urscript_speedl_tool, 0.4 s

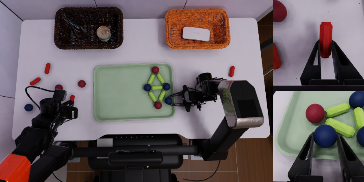R 159 844 83, -96 27 -9, -9 1 100, 34. L -291 826 72, 10 83 55, 98 1 -19, 17. Camera 874, 0 99 15, 100 0 0

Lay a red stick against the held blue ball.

speedl(in_tool([0.000, 0.000, 0.000, 0.00, 0.00, 0.00]), a=5) # right
rq_move(255) # right
speedl(in_tool([0.047, 0.140, -0.041, -0.07, 0.14, 0.05]), a=5) # left
rq_move(255) # left
